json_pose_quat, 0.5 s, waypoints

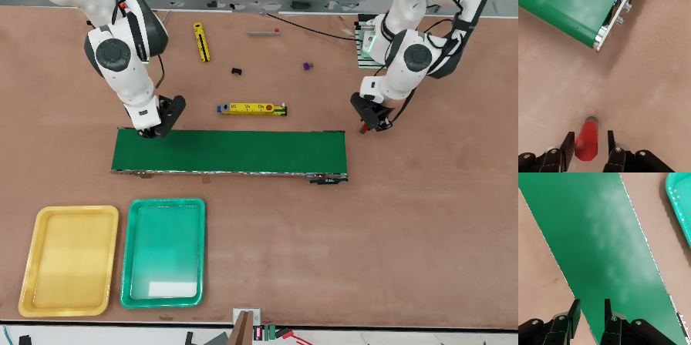R 436 -279 162, 0 1 -100, 90 -43 -1, 30. L 350 408 60, 0 -2 -100, -87 -50 1, 40. Camera 865 19 1036, -32 1 -95, -1 100 1
{"right": {"position": [0.436, -0.279, 0.162], "rotation": [0.003, -0.846, -0.534, 0.000], "gripper": 0.030}, "left": {"position": [0.350, 0.408, 0.060], "rotation": [0.007, 0.865, -0.502, 0.003], "gripper": 0.040}}

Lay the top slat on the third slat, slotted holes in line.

{"right": {"position": [0.480, -0.404, 0.162], "rotation": [0.001, -0.845, -0.535, -0.001]}, "left": {"position": [0.345, 0.400, 0.115], "rotation": [0.011, 0.858, -0.513, 0.000]}}
